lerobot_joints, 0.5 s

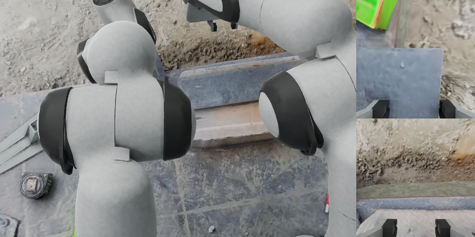R joints 12 41 -5 -89 7 110 50, 622 -115 124, -34 1 -94, -3 -100 0, 40. L joints -13 46 5 -101 -28 136 -42, 609 96 19, -15 -24 -96, 97 16 -19, 50. Camera 105 96 1059, 29 -5 -96, -17 -99 0
{"right_j1.pos": 11.7, "right_j2.pos": 41.0, "right_j3.pos": -5.2, "right_j4.pos": -89.0, "right_j5.pos": 6.9, "right_j6.pos": 109.8, "right_j7.pos": 50.4, "right_grip.pos": 51, "left_j1.pos": -12.6, "left_j2.pos": 45.6, "left_j3.pos": 5.3, "left_j4.pos": -101.4, "left_j5.pos": -28.0, "left_j6.pos": 136.4, "left_j7.pos": -41.9, "left_grip.pos": 64}

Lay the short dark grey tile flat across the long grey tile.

{"right_j1.pos": 11.7, "right_j2.pos": 41.0, "right_j3.pos": -5.2, "right_j4.pos": -89.0, "right_j5.pos": 6.9, "right_j6.pos": 109.8, "right_j7.pos": 50.4, "right_grip.pos": 51, "left_j1.pos": -14.2, "left_j2.pos": 42.4, "left_j3.pos": 4.7, "left_j4.pos": -107.3, "left_j5.pos": -28.9, "left_j6.pos": 139.8, "left_j7.pos": -42.2, "left_grip.pos": 65}
